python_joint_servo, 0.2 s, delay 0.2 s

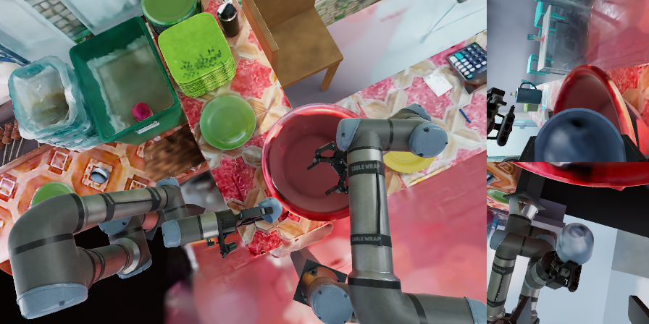R joints -73 -101 -90 -139 140 10, 333 -209 526, -76 57 -32, -53 -82 -21, 88. L joints -140 -95 -147 42 82 82, 196 -109 444, 50 -80 -33, -33 18 -93, 77. Camera 219 -114 1382, 11 14 -98, 35 -93 -10
right.servo_j([-1.279, -1.770, -1.571, -2.423, 2.445, 0.177])
right.gripper.move(0.088)
left.servo_j([-2.438, -1.651, -2.568, 0.734, 1.433, 1.431])
left.gripper.move(0.077)

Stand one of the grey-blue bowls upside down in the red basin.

right.servo_j([-1.274, -1.778, -1.573, -2.431, 2.452, 0.176])
left.servo_j([-2.316, -2.078, -2.330, 1.424, 1.226, 1.801])
left.gripper.move(0.038)
